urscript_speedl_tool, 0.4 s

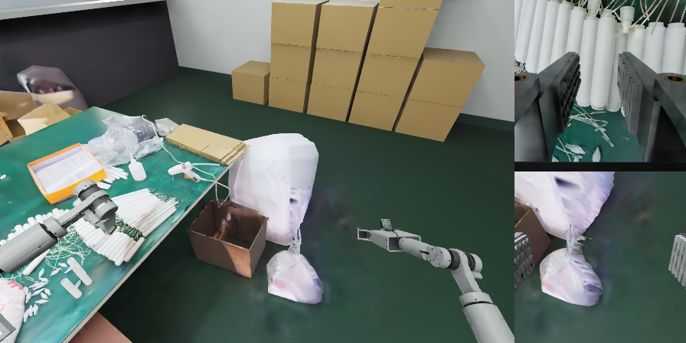R 410 729 555, -4 67 74, 100 2 3, 81. L -523 673 522, -38 87 32, 84 47 -28, 25. Base. Camera 755, 0 63 77, 100 0 0

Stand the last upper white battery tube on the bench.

speedl(in_tool([0.000, 0.000, 0.000, 0.00, 0.00, 0.00]), a=5) # right
rq_move(0) # right
speedl(in_tool([0.008, -0.001, 0.022, -0.03, -0.11, 0.09]), a=5) # left
rq_move(174) # left
set_base([0.000, 0.000, 0.000])
